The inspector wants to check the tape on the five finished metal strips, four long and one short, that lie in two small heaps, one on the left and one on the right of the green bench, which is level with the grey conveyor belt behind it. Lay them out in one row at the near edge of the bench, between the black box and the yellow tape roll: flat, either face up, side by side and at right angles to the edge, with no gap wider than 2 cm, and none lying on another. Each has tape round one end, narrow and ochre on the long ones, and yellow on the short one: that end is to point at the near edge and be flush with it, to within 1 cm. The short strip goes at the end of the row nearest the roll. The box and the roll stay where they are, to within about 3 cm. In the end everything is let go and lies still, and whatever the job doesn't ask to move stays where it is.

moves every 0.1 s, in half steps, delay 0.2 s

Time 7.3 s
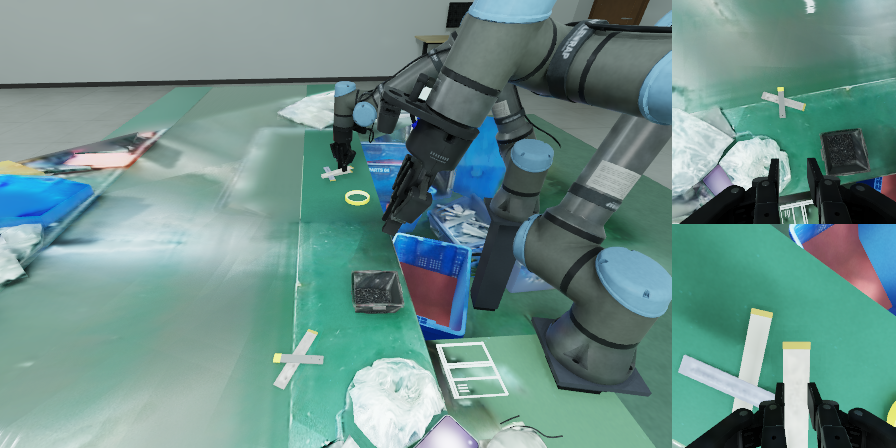C534 R507650564500600500559500419023 L515583362467594503511501599028

R535500335500526500490 L432660498499496478500
R535500337500526500490 L432660498499496478500
R533500337500524500490 L432660498497496476500
R533500337500524500490 L432658496497496476500
R535498337500526500490 L434646496497496478500
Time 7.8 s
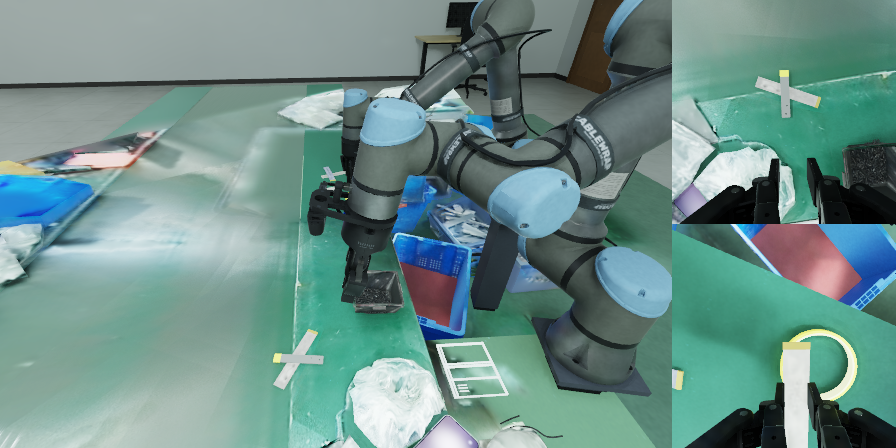C534 R514649527500600500541500409023 L500619361484599501508500600028

R535500337500526500490 L440638496499496480500
R535500337500526500490 L452616498499496484500
R535500337500526500490 L462600497500498488500
R535506343500524500490 L480566499
R533512347500524500490 L490546500
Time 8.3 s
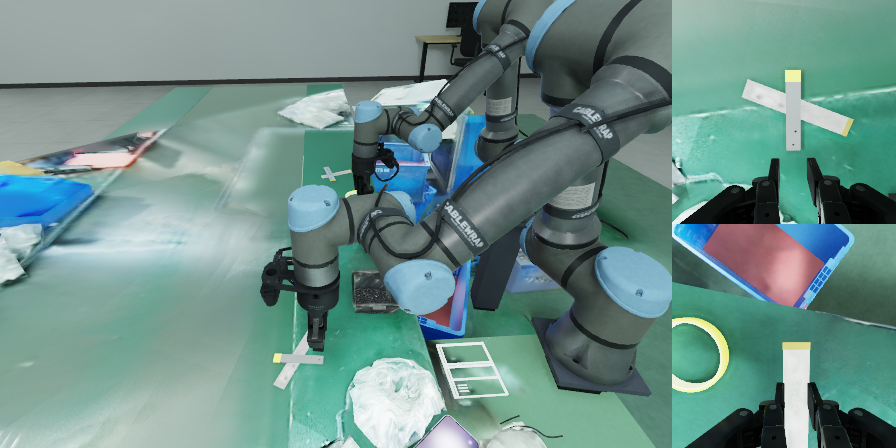C534 R522649491500600500522500403023 L488648361499600500505500600028

R530524365500520500490 L498520502
R526532381500520500490 L500510502
R519532419500512500490
R514526446500510500490
R507514478
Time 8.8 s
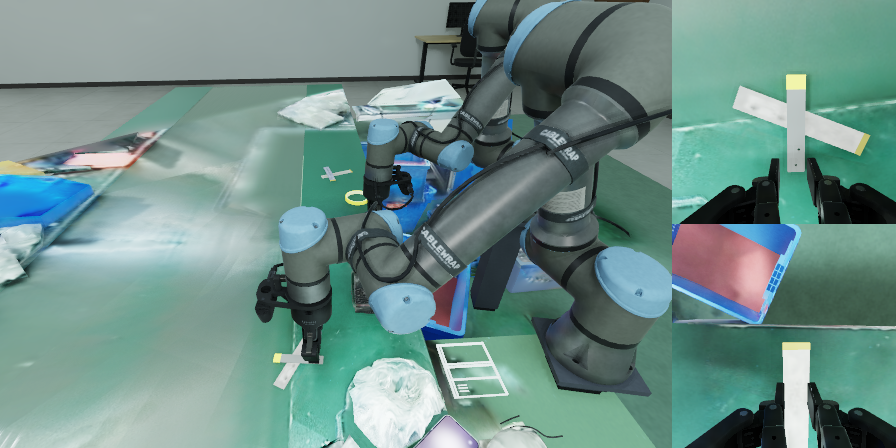C534 R528653461500600500506500400023 L487654361500600500505500600028

R504508490
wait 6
R504508502500498498490 L500510502
R506516502 L498518506
R506522502 L498526508
R506522504 L498526506
